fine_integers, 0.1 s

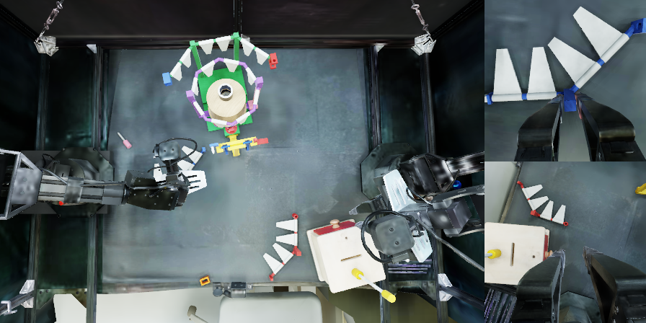R -86 -235 300, -17 49 -85, 94 34 1, 19. L 7 165 27, 26 5 -96, 16 -99 -1, 12. Camera -20 6 857, 9 -2 -100, -1 -100 2
-8606,-23526,29988,-15314,-21832,-4391,1930,677,16517,2669,-30713,-2455,-4090,1159

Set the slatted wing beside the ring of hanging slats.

-8609,-23522,30004,-15307,-21827,-4395,1986,608,16211,6781,-30858,-2467,-4038,0
